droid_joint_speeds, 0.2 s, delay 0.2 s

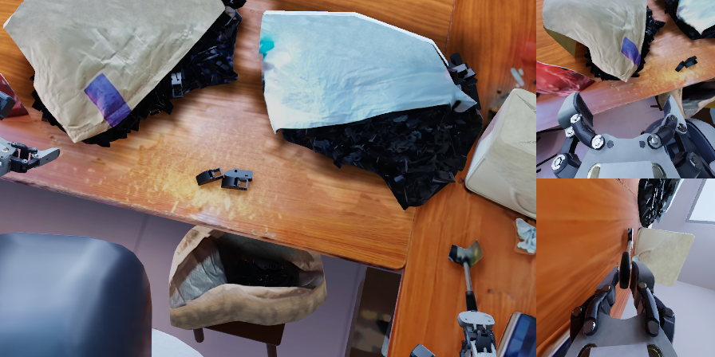R joints -142 -29 102 -91 -123 19 -11, 359 -476 51, 91 18 -37, 36 6 93, 18. L joints 100 -73 -109 -118 56 -22 -61, 451 341 209, 78 -22 -58, -26 -96 2, 126. Camera -6 -195 1364, 38 9 -92, 24 -97 0

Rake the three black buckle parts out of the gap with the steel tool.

[-0.02, 0.00, 0.02, 0.00, 0.01, 0.00, -0.01, 1.00, 0.00, 0.00, 0.00, 0.00, 0.00, 0.00, 0.00, 0.00]
